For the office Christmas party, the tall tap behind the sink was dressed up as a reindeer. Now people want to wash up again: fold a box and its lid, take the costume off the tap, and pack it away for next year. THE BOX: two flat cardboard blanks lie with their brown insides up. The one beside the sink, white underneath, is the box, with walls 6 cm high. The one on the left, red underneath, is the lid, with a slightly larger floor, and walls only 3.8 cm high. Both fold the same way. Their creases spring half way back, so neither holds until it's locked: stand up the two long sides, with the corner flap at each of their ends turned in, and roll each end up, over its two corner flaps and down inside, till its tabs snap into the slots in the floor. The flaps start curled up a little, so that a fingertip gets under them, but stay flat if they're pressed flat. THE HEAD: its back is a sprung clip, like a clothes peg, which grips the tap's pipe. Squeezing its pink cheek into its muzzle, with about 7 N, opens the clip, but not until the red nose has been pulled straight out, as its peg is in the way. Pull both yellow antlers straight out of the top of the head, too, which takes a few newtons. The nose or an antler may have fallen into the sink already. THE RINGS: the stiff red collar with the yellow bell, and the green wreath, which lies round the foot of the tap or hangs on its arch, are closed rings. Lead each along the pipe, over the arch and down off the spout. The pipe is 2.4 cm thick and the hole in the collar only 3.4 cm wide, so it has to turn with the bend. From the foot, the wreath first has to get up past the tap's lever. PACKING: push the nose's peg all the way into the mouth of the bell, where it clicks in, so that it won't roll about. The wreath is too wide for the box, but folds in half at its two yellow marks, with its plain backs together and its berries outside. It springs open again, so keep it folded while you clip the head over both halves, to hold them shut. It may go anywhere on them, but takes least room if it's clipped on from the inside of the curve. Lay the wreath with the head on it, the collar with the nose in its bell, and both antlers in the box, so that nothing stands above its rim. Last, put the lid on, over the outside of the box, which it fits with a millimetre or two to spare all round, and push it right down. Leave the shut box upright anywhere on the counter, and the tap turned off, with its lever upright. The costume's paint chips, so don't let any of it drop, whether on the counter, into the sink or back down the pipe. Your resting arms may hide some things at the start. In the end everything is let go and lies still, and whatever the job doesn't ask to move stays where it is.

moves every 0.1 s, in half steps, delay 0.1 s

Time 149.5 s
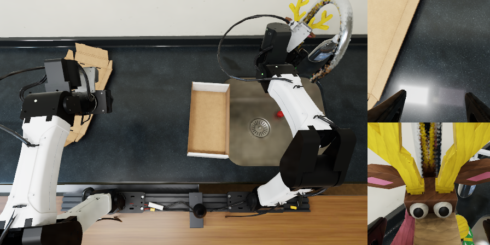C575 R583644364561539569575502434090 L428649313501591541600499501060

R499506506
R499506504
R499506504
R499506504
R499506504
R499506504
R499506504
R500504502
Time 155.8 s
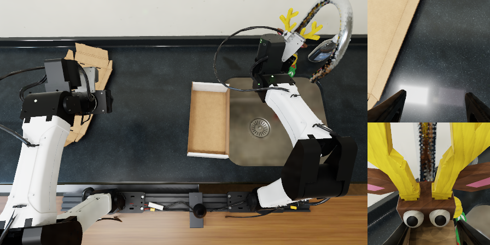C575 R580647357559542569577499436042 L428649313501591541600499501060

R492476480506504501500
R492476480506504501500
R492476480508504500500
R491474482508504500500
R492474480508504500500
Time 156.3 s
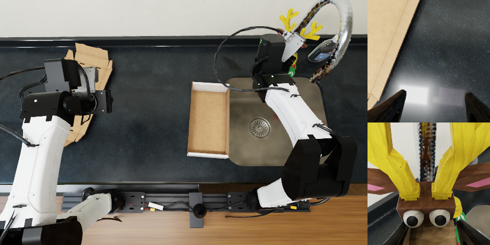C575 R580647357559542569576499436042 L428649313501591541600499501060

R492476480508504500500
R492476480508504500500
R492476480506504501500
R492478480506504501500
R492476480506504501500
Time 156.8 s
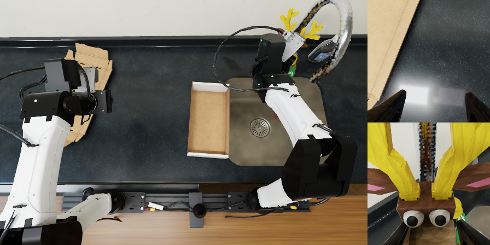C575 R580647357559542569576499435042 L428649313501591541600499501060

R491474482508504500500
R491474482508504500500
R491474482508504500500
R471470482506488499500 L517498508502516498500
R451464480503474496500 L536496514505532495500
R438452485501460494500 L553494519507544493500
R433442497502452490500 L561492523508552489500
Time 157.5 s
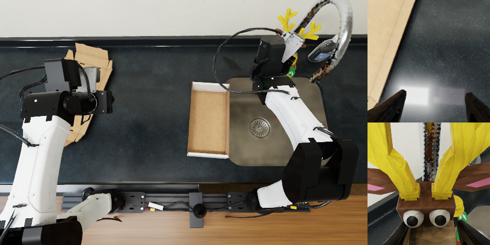C575 R577646357555542572580498440042 L429649313504591541600498495060

R434438501502448488500 L569488522510556490500
R434442501501446486500 L571482523515558489500
R435442499502444482500 L573476521517558489500
R437438497504444480500 L573474521519558488500
R440440494504444480500 L576474520521558488500
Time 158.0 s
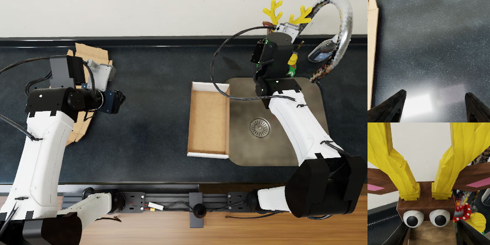C575 R566636360531539587595491470042 L440648317524588541592493462060

R442442492504446480500 L574474515521558488500
R447448491506446479500 L575472511521558488500
R449450490508448479500 L573470513523558488500
R449454488508446479500 L573470511525558487505
R450458486508446479500 L572468509525556487505
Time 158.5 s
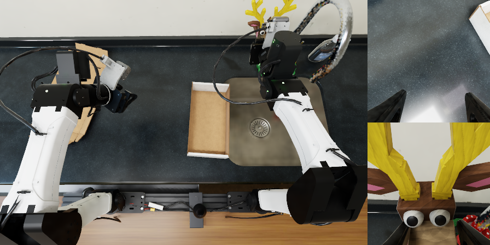C575 R558633361509538592598481498042 L450645318540582540577492437061

R451468482508446481500 L573466505528556485500
R449474479508444481500 L573464503528556485500
R450488477508444483500 L571462500530556484500
R450500473505442485500 L569462500530554484500
R451516470503442486500 L568460498532554482500
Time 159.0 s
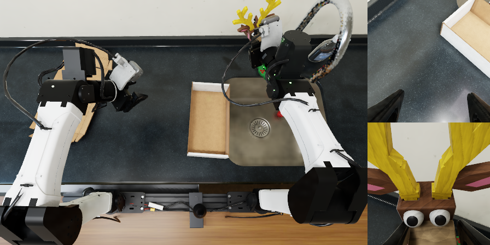C575 R551633360482537591590469531042 L461641319559573535552499415064

R452530466500442488500 L568460496532552482500
R447542460498442487500 L567458491532552482500
R442554455496440489500 L566456489533552480500
R437552450496440489500 L564456489535550481500
R436546444500440490500 L562456488537550479500
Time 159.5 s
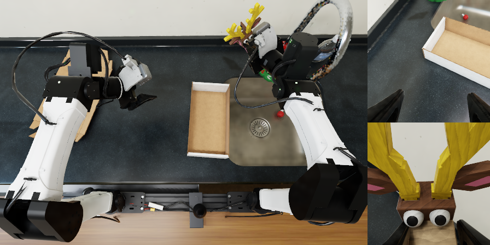C575 R545636357459538583575462555042 L470636319573563529530509405064

R433532439504442489500 L560454486537550479505
R432528435506442489500 L559452483537548477505
R431520431508442489500 L557452481538546475500
R425514427512442492500 L555452479538546475500
R422504423514442493500 L554452476538546475500
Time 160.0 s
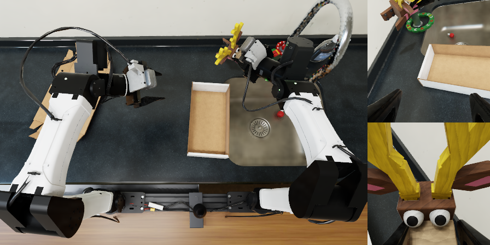C575 R535640348436541565548454575042 L479630317586548519505529404069

R419498416516442493500 L553452478538544473500
R433492431513456497500 L540462482529532479500
R438482434516460499500 L540466482526530481500
R444478433515464499500 L540468482524528481500
R443478429515464499500 L542470484522526480500
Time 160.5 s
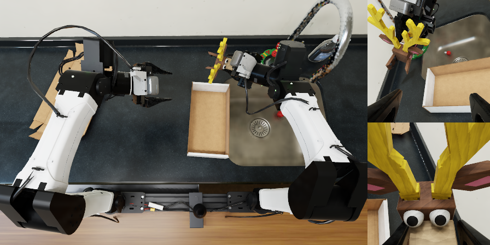C575 R527642340425541552528448581042 L485626315592537511492544411069

R449476439514468501500 L536476485518522483500
R463480452510476502500 L534486483511518488500
R472486459504484503500 L534492483506516489500
R477486465503488505500 L534498484502514490500
R478486467501490504500 L530504484498512491500
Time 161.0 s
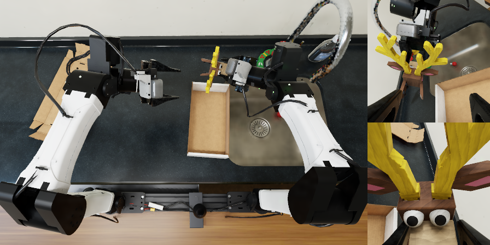C575 R523641336420540546518443580042 L491621314595530506488557419069

R478486467501490506500 L528510483493510494500
R478486467501490506500 L526512483493510494500
R478486467499490506500 L528512483495510495500
R480486467499490504500 L522512484493508494500
R480486469501490504500 L515512485491506496500
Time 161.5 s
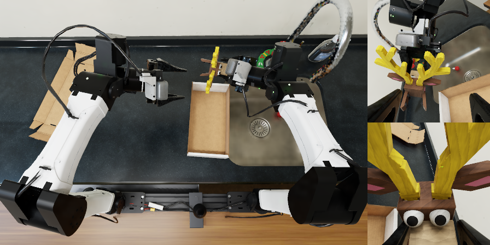C575 R522641336420539545517443580042 L495620314596527504486561422069

R480486469501492504500 L509512486488506498500
R479484471501492506500 L509510486490506498500
R479484471501492506500 L509508486493506496500
R480486469501492506500 L509508486493506496500
R480486469499492506500 L509508486493506496500
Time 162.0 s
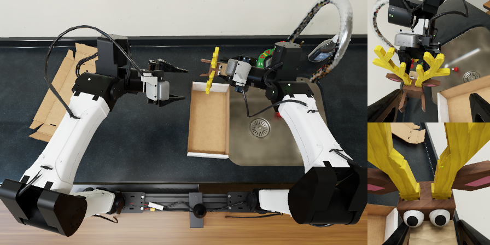C575 R522640336420539545517443580042 L495621314596527504487560421069

R480486469499492506500 L509508486493506496500
R480486469499492506500 L509508486495506497500
R480486469499492506500 L509508486495506497500
R480486469499492506500 L509508486495506497500
R480486469499492506500 L509506486495506497500
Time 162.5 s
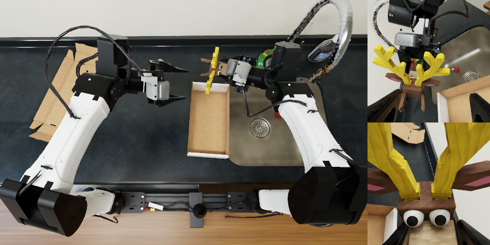C575 R522640335420539545517442580042 L495621314596527504487560421069

R483488474499492506500 L509506486495506497500
R490494482497496504500 L510506484495506497500
R494502491 L509508486495506497500
R497506493 L510508484494506499500
R497506493 L510506484495506497500
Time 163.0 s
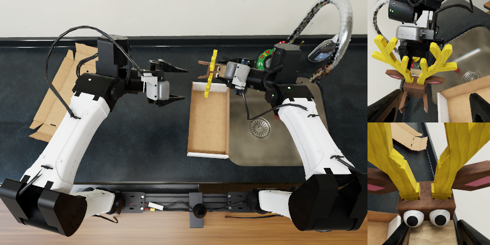C575 R520638333418537543515442580042 L495621314596527504487560421069

R499504496 L509506486495506497500
R499504496 L509506486495506497500
R499502496 L510506484495506497500
R499502496 L510506484495506497500
R499502496 L510506484494506499500
R499504496 L510504484495508497500
R499502496 L509504486495506497500
R499502496 L509502486496506497500
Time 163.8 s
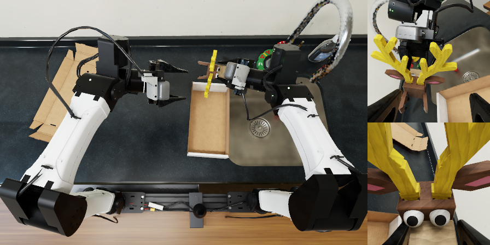C575 R520638332418537543515442580042 L495621314596527504487559420069

R499504496 L509504486496506497500
R498504498 L509504486496506497500
R498504498 L509504486496506497500
R498504498 L509504486496506497500
R498504498 L509502486496506497500
R498504498 L507502487496506497500
R498504498 L504500491
R498504498 L504502493
R500504498 L504502493
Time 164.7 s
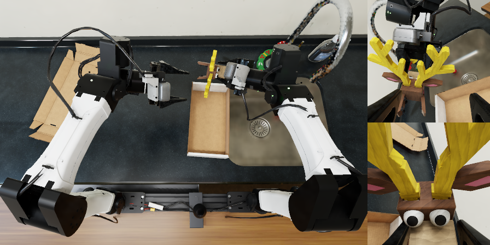C575 R520638332417537542515442580042 L496622313596526502486559420069

L504502493
L504502493
L504502493
L504502493
L501502494
L501502496
L501502496
L501502496
L501502496
L501502496
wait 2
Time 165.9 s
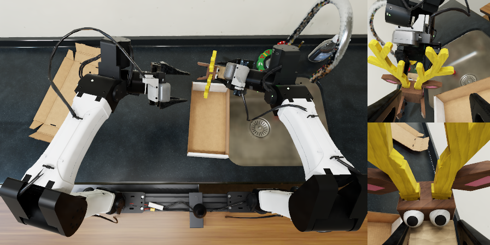C575 R520639332417537542515443581042 L496622312597526501486558420069

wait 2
L526508501502502502500
L548516504505502505500
L558522508505500507500
L538528514498496508500
L529530518494492507500
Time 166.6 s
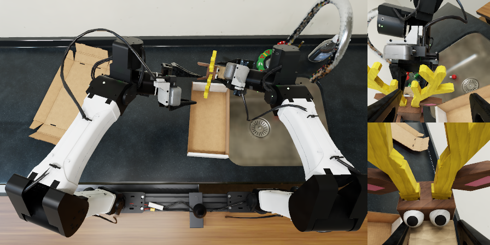C575 R520639332417537542515443581042 L504622310597525498482562424069

L525524517497492505500
L527524516495492505500
L519520516495492505500
L515520515495492505500
L513518515497492505500
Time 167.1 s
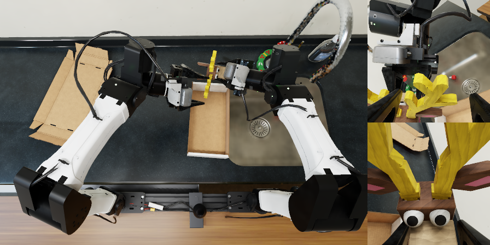C575 R520639332417537542515443581042 L509624311596526498482561423069

L516518513497494505500
L517518516497494504500
L517518516499494504500
L513516515497494504500
L507514514497494504500
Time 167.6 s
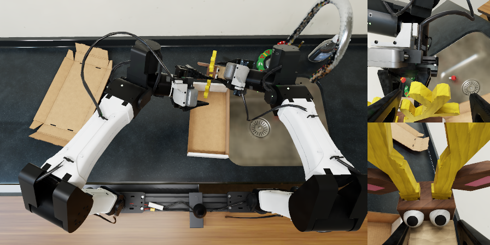C575 R520639332417537542515443581042 L512625311596527498481561423069

L503514515497492504500
L501512515499494504500
L501510515499494504500
L501510515499494504500
L501510515499494504500
L501508515499494504500
L502508513499494504500
L502508513499494504500
L502508513
L500508512
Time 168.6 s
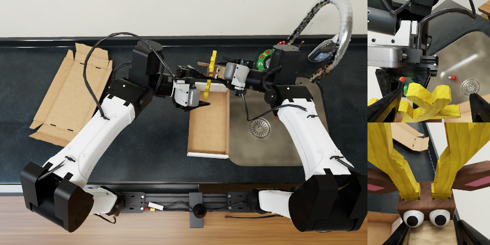C575 R520639332417538542515443581042 L513626311596527498482560422069

L500508512
L500506510
L500506510
L500506510
L500506510
L500506510
L500506510
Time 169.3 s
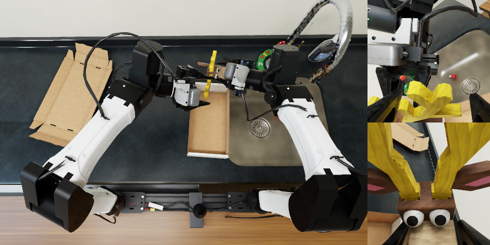C575 R520639332417538542515443581042 L513627312596528499482560422069

L500502508
L499498506
L499496504
L499496504
L499496504
L499496504
L499496504
L499496504
L499496504
L499496504
L500496502
L500496502502500498494
L500496502502500498494
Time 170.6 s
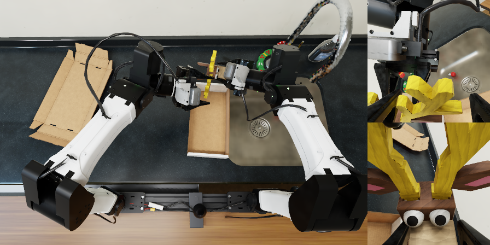C575 R520639332417538542516443581042 L513628312596529500482559421068

L500496502502500498488
L500496502502500498488
L500496500500500498488
R500496502 L500496498500502498488
R500496502 L500496498500502498494
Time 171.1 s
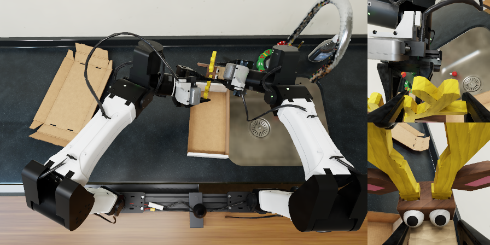C575 R520639332417538542515444581042 L513627313596529501483560422054

R500496502 L500496498500502498494
R500496502 L500496498500502498494
L500498498500502498504
R500496502
hold
hold
R502496502
R502496502
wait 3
L501498496
L501498496
hold
R503504505500502498500 L501480486503506496500
R507512507498504498500 L501464476507510493500
R510518510497506495500 L501450465510514490500
R512522511495508493500 L502440460511516488500
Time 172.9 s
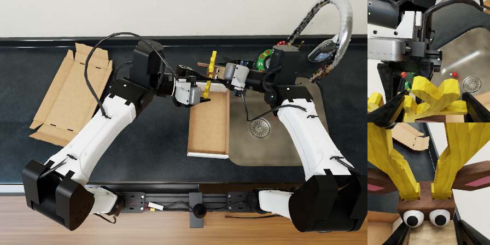C575 R520639332418538542515444581042 L513627313596528501483560422054

R512526513495508493500 L501432455513518486500
R514526513495508493500 L503432456513518486500
R514528513496510491500 L502424451513520484500
R515530515494510491500 L503418447514520482500
R517532516494510491500 L503414445516522483500
R517536518494512491500 L504410442516522481500
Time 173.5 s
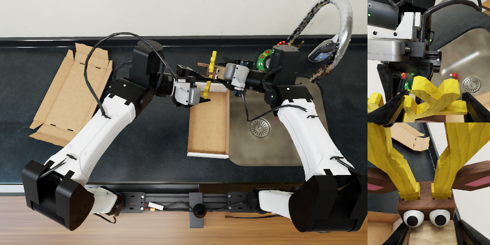C575 R520639331417538542515444581042 L513627313596528500483560422054

R519536518494512489500 L504404440518524481500
R520540521494514489500 L505400438519526479500
R520540521492514488500 L505400436519526479500
R522542521492514488500 L505400438519526479500
R522542521494514489500 L505400438519526479500
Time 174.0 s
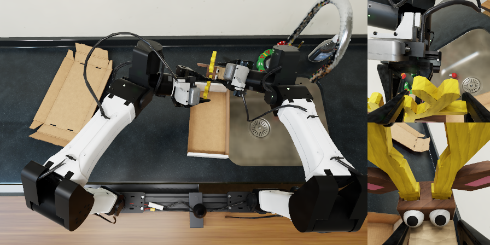C575 R519639331417538541515444581042 L513627312596528500483560422054

R522542521492514488500 L505400438519526479500
R522542521492514488500 L505402438519526479500
R522542521493514486500 L505402438519526479500
R522542521493514486500 L505402438519526479500
R522542523495514487500 L505402438519526479500
R522540523495514487500 L506402440521524478500
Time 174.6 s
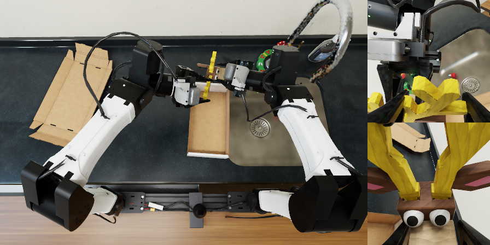C575 R519639331417538541515444582042 L513627312596528500482560422054

R522542523495514487500 L506402440521526478500
R522540523495514487500 L505402438519526479500
R522542523495514487500 L505404438519526479500
R522542523495514487500 L505402438519526479500
R522544523495514487500 L505402438519526479500
R500500500500500500500 L500500500500500500500
hold
hold
L500496498
L500498498
L500500500
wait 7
R500500500
hold
hold
hold
hold
hold
hold
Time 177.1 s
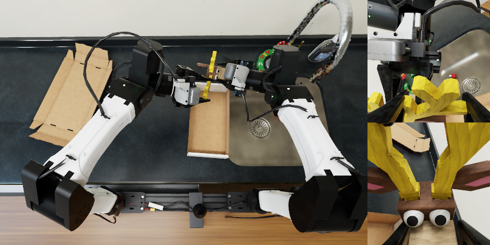C575 R519639331417538541515444582042 L513627312596528500483560422054

R507512506498504498500 L501476484505506495500
R514522511495508493500 L503452468510512490500
R518530514494510491500 L503434458513518486500
R519536516494512489500 L503422447516522483500
R522540521494514489500 L504408442521524480500
R522540523494514489500 L504408442521524480500
R526546524493516486500 L505400436521526478500
R527548526493516486500 L504392431523528476500
R529550526493518484500 L505386427526530475500
R529554528493518484500 L506382424526532473500
R531556529491520484500 L506378422526532473500
R531558529491520484500 L506378422526532473500
R531558529491520484500 L506380422526532473500
R531558529491520484500 L506380422526532473500
R532562531489520483500 L506376420526534471500
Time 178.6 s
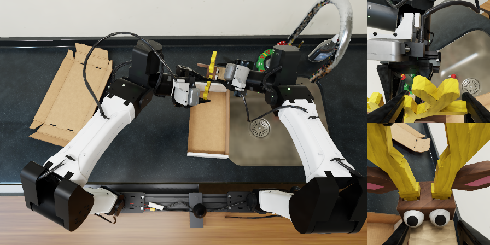C575 R519638331417538541515444581042 L513626312596528499482560422054

R532562531489520483500 L506376420526534473500
R532562531489520483500 L504378419526534473500
R532562531489520483500 L506376420526534473500
R532562531489520483500 L506376420526534471500
R532562531489520483500 L506376420526534471500
R532564531489520483500 L506378420526534473500
R532564531489520483500 L506378420526534473500
R532564531489520483500 L506378420526534473500
R532564531489520483500 L506378420526534473500
R532564531489520483500 L506378420526534473500
R532564531489520483500 L506378420526534473500
R532564531489520483500 L506378420526534471500
R532564531489520483500 L506378420526534471500
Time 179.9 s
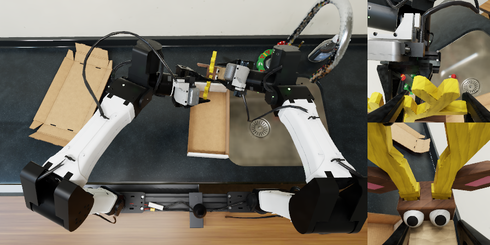C575 R519638331417537541515444581042 L513626312596528499482560422054

R500500500500500500500 L500500500500500500500
hold
L501496496
L501494496
L500496498
L500498500
L500500500500500500500
hold
hold
hold
hold
hold
hold
R500500500
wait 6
R507514506497504495500 L500474482505508495500
R516528511495508493500 L501450464511514488500
R519530516496510491500 L502438460515518485500
R524542523494514489500 L503414444521524480500
R531552527493518484500 L504396429526530475500
R535560530491520482500 L504380421528534471500
R535560530491520482500 L502380419528534471500
R535560530491520482500 L502382419528534471500
R538566532490522482500 L504370411531538468500
R538566534490522482500 L504370411531538468500
R538566534490522482500 L504370413531538468500
R538566532490522482500 L504370413531538470500
R538568532490522482500 L504372411531538470500
R538568532490522482500 L504370413531538470500
R538568532490522482500 L504372413531538470500
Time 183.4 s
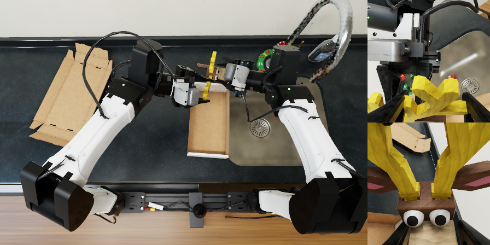C575 R519638330417538541515444582042 L513626312596528499482560422054

R538568532490522482500 L504372413531538468500
R538568532490524482500 L504372413531538468500
R538568532490524482500 L504372413529538469500
R538570532490524482500 L504372413529538469500
R538570532488524481500 L504372413529538469500
R538570532488524481500 L504372413529538469500
R538570532488524481500 L504372413529538469500
R500500500500500500500 L500500500500500500500
hold
L501496496
L501494496
L500496498
L500500500
L500500500500500500500
hold
hold
hold
hold
hold
hold
R500500500
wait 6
R509516506497506495500 L499474484505506495500
R518532512494510491500 L501448467511514488500
R521538515492512488500 L500438461513516486500
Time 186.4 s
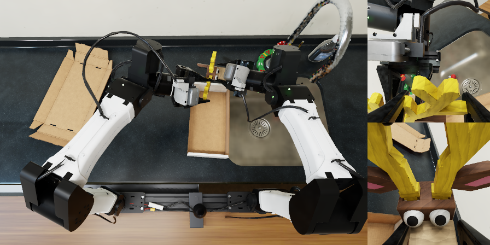C575 R519638330417538541515444582042 L513626312596528499482560422054

R532550523491518484500 L501412447518522481500
R541564531490524480500 L502386431524528474500
R546568534488526479500 L501374427528532471500
R544568534490526480500 L501376427528530471500
R544568534490526480500 L495380436528526473500
R544568534488526479500 L489384445528524475500
R545570532488526479500 L497388426522530474500
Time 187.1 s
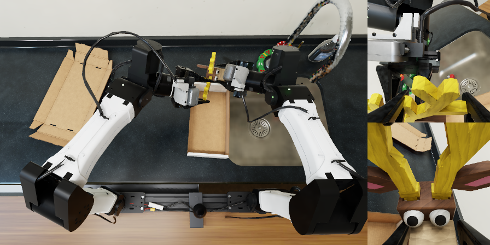C575 R519638330417539541515445582042 L512626311596528498481559422054

R544570534488526479500 L506392409516536473500
R547568532488526479500 L512382411523538470500
R547568532488526479500 L510382412523538470500
R547568532488526479500 L510382412523536470500
R546568534488526479500 L510382412523536470500
R546570534488524481500 L510382412522536472500
R545570532488524481500 L510384412522536472500
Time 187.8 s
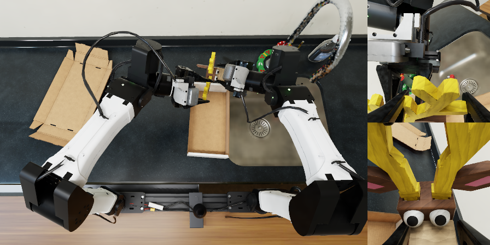C575 R519638330418540542515444582042 L512626311596528498481559422054

R543568531488522481500 L510384412522536472500
R522546513491510492500 L508404442523524478500
R499520496 L494448501518500491500
R490512490496492507500 L487470534517486497500
R488510487496490507500 L488486530510486502500
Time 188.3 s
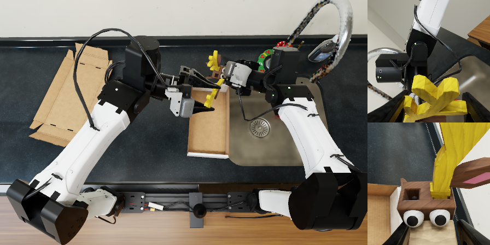C575 R527646336432552552521446581042 L514610300597515483478571433054

R486510487498488510500 L490504520499488504500
R484508487498488510500 L497510505495494505500
R484508487498488510500 L503512496493498505500
R484510487498488510500 L505504497498498502500
R484508487498488510500 L505494503502496500500
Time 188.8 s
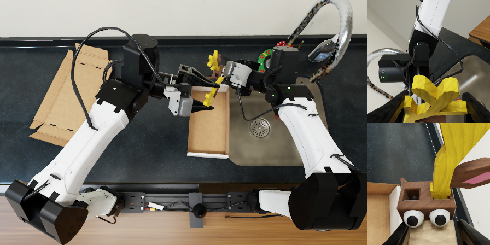C575 R527647336432552552521446581042 L513610300597515483477571433054

R485508485498488510500 L502494513504492501500
R485508485498488510500 L498496518504490503500
R485508485498488510500 L496494522504488503500
R485508485498488510500 L495494525505486503500
R485510485498488510500 L498498518501488504500
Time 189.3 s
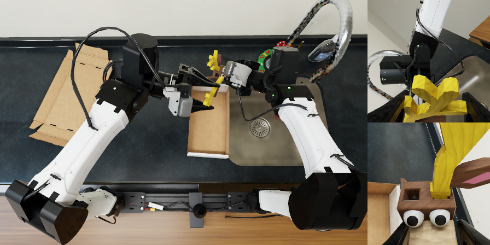C575 R527647336432552552521446581042 L513610300597515483478572434054

R484506487498488510500 L500502512499490504500
R486502489498488510500 L500504510499492504500
R486500489498488510500 L500504512499492504500
R487500491498490508500 L500504512499490504500
R487500491500490508500 L500504512499490504500
